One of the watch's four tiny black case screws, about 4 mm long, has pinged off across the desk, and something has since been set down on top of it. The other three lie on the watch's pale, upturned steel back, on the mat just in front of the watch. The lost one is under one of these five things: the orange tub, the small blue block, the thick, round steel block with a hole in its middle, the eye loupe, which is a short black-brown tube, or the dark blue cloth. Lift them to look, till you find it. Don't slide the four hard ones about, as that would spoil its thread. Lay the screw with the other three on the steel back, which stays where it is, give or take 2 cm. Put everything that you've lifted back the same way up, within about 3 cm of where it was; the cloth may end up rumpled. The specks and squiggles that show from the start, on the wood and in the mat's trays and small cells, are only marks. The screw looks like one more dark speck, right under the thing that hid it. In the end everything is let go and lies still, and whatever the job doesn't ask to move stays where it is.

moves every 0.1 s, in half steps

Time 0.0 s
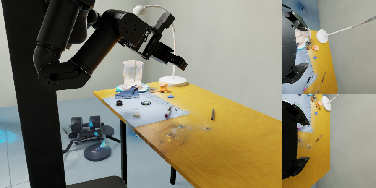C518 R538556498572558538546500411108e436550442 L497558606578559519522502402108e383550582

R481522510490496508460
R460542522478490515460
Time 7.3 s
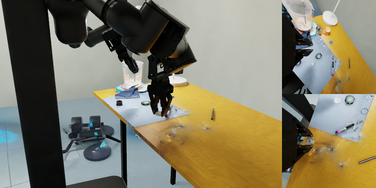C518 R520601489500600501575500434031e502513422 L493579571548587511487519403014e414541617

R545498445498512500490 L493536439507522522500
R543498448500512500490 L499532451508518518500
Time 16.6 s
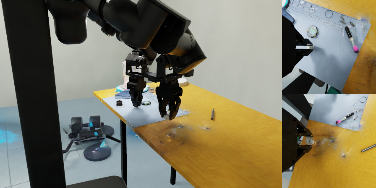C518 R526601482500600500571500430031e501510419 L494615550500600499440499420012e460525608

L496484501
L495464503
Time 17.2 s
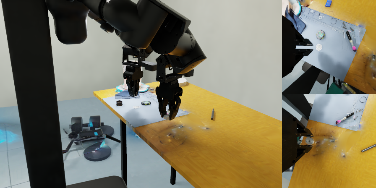C518 R526601482500600500571500430031e501510419 L490603552500600499440499420012e458521615

Le506490501
hold
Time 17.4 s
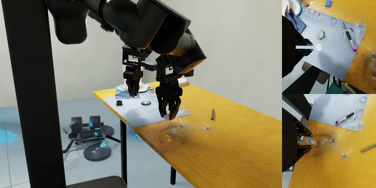C518 R526601482500600500571500430031e501510419 L491603553500600499440499420012e459521615

hold
hold
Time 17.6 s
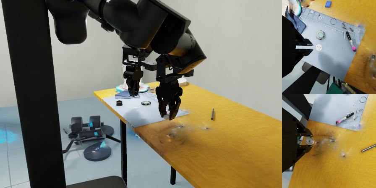C518 R526601482500600500571500430031e501510419 L491603553500600499440499420012e459520615

hold
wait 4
L499474514500494498538
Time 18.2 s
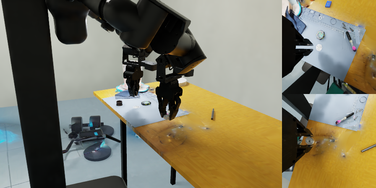C518 R526601482500600500571500430031e501510419 L491603553500600499440499420012e459520615

L497450530501490496538
L499440539499490494527
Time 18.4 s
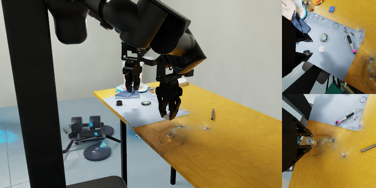C518 R526601482500600500571500430031e501510419 L490597557501600499443500418044e456517620

R482504523500496500490 L500440537500490492509
R465510547500490500490 L500440537500488492500
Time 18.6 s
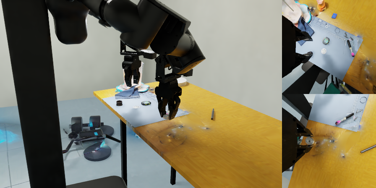C518 R525601484501600500572499431031e502512420 L489591560504600499447501415049e454514625

R451512563502486502490 L500440537497488493500
R467508538500492502490 L501462523499494496500
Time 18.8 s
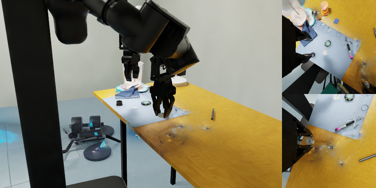C518 R520602490500600500575500434031e503514423 L489586564505600499450502414049e451512629

R469508536500492500490 L502464525499494494500
R463510547500490500490 L496454534499490496500
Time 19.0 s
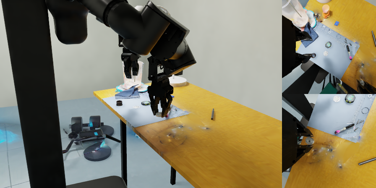C518 R518603493501600500577499436031e503516426 L488582566507600499452502412049e449509631

R449514562502486502490 L499444547499488494500e468452542
R469508538500492500490 L502464527499494494500e484462525
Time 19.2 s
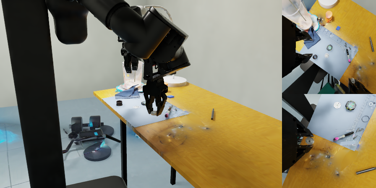C518 R514604499500600500580500440031e504519429 L488577570509600499455503411049e445505635

R469508536500492500490 L501468531499494494500
R463510547500490500490 L497462540499492496500
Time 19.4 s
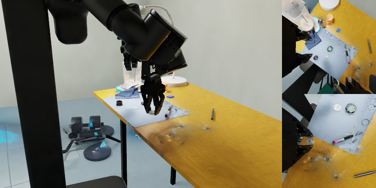C518 R511605503501600500581499442031e504521432 L488574574510599498457503410049e443502637

R451514561502488502490 L498450553499488494500
R472510535500494502490 L499468531499494496500
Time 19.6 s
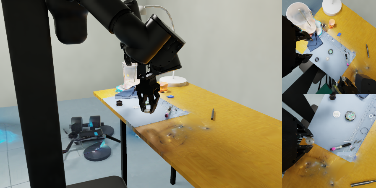C518 R507606508500600500584500445031e504524436 L488570578512599499461503408049e438499640

R472508535500492502490 L501470533499494496500
R465510545500490500490 L496462542499492496500
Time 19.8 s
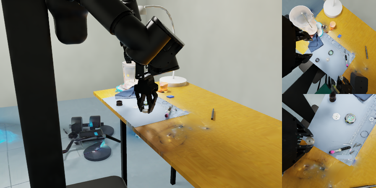C518 R504607512500600500585500447031e505526440 L487567582513599498463503407049e435497642

R451512561500486500490e494534554 L500452555499488494500
R469508536500492500490 L501470531499494496500
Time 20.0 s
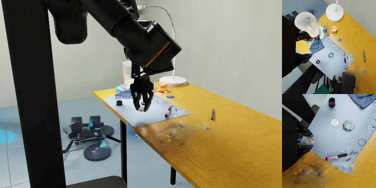C518 R500608517501600500587499451031e504528444 L487563586515599498466504406049e431495644

R473526529502494502490 L502488511
R474544531500494502490
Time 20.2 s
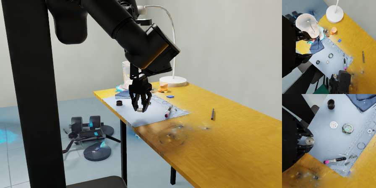C518 R500609519501600501588499452031e504530446 L487562587515599498466504406049e430494644

R465544535500492502490
R479532518
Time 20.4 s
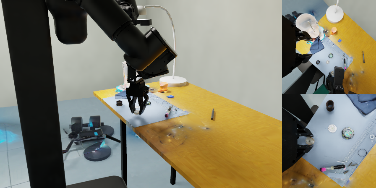C518 R496615523500600501589500455031e502533451 L487562587515599498466504406049e430494644

R493526503
R498516498498500500521
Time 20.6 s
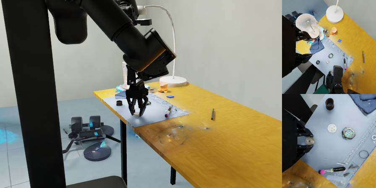C518 R496617523500600501589500455033e502534452 L487562587515599498466504406049e430494644

R496506499498500502521
R496502499500500502516
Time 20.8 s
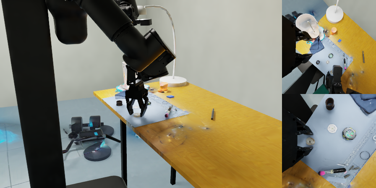C518 R495617524500600500589500455048e502534452 L487562587515599498466504406049e430494644

R498502498500500500505
hold
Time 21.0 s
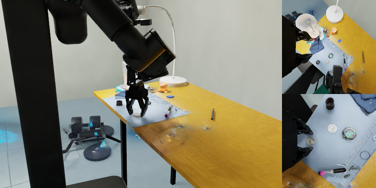C518 R495617524500600500589500455050e502534452 L487562587515599498466504406049e430494644

hold
hold
R500478498
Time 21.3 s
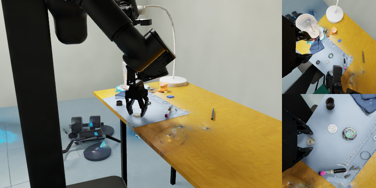C518 R495617523500600500589500455050e502534452 L487562587515599498466504406049e430494644

R500456500
R517446488500506498500
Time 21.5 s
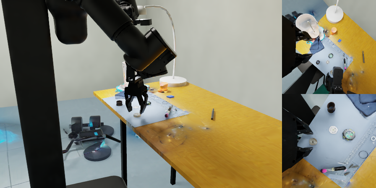C518 R495612522500600499589500455050e503532450 L487562587515599498466504406049e430494644

R533446471502512498500
R539450464500514498500
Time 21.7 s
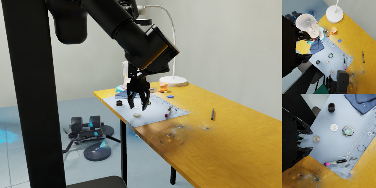C518 R498607519500600500587500451050e504530446 L487562587515599498466504406049e430494644

R539450464500514498500 Le502490502
R539450464502512500500 Le502488502
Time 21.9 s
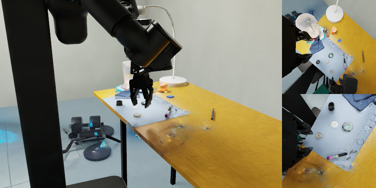C518 R500603516500600500585500448050e504528443 L487562587515599498466503406049e430493644

R541454462500512498500e520450455
R542456460500514498500e518446457
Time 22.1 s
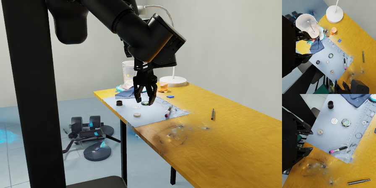C518 R505598511499600500582500443050e506522437 L487562587515599498466504406049e430493644

R541456456500514498500
R540458458500512498500
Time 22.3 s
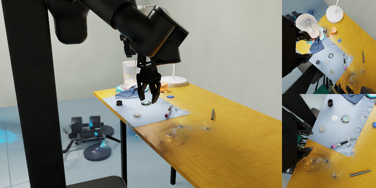C518 R509594507500600500579500439050e507517433 L487562587515599498466504406049e430493644

R541456462500512498500
R542456460500512500500
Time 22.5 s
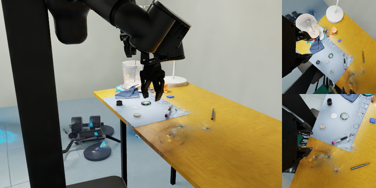C518 R512589503499600500576500436050e507514429 L487562587515599498466504406049e430493644

R540458462500512498500
R526472477500508498500e503464476
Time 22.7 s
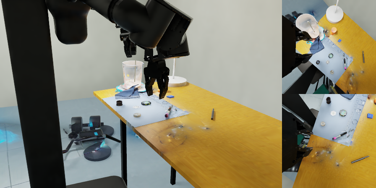C518 R516586499500600499574500433050e507510426 L487562587515599498466504406049e430492644

R520478484502506498500e504468482
R519478482500506500500
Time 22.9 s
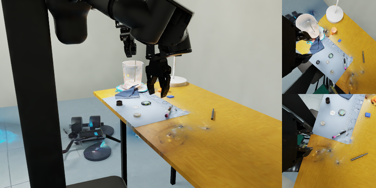C518 R517585498500600500573500432050e507508424 L487562587515599498466504406049e430492644

R519480480500506500500
R516484485500504498500
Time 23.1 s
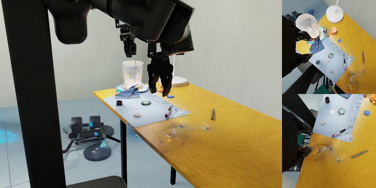C518 R519582495500600500571500430050e507506423 L487562587515599498466504406049e430492644

R515486487500504498500
R512486492
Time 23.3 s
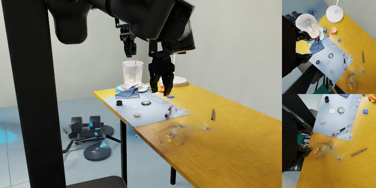C518 R520581494500600500570500429050e507505422 L487562587515599498466504406049e430492644

R510488494500502500500
R510490494
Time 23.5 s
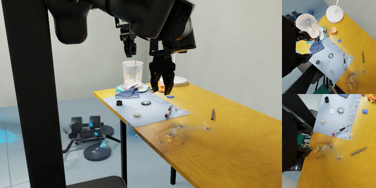C518 R520580494500600500570500429050e507504421 L487562587515599498466504406049e430492644

R512492492500504500500e504480493
R512490492e502478492
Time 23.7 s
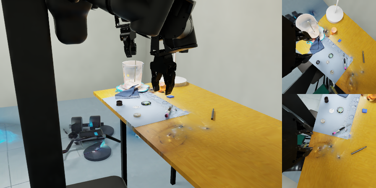C518 R521580493500600500569500428050e507503421 L487562587515599498466504406049e430492644

R510492492
R503496497
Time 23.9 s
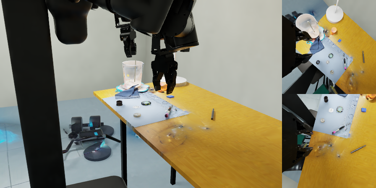C518 R522579492500600500569500427050e507501420 L487562587515599498466504406049e430492644

hold
hold
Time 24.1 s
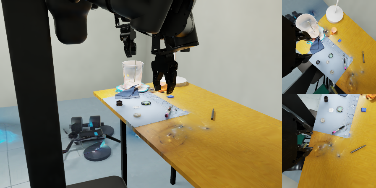C518 R522579492500600500569500427050e507501420 L487562587515599498466504406049e430492644

hold
hold
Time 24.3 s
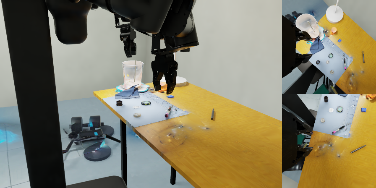C518 R522579492500600500569500427050e507501420 L487562587515599498466504406049e430492644

hold
hold
